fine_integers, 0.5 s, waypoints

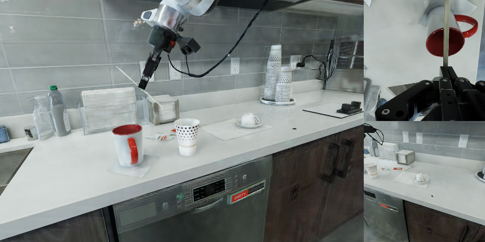R 612 283 245, 9 47 -88, -97 24 3, 4. Camera 41 398 310, 88 -36 -31, -39 -92 -4
61201,28339,24463,-16748,21589,4577,450

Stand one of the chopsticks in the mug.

60004,36666,23582,-19126,16515,7866,4
